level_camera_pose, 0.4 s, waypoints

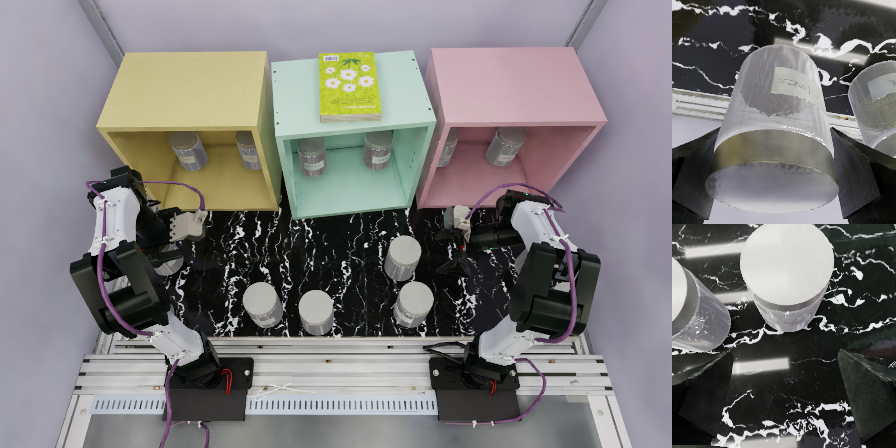R 243 859 404, -86 51 7, 8 1 100, 87. L -449 862 416, 8 100 2, 18 1 -98, 81. Camera 974, -1 87 49, 100 1 0
R561715351414551507508501600087 L388716354508600502518501402081

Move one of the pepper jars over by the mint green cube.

R553721355415551510511499599087 L387722355508600503518502402050
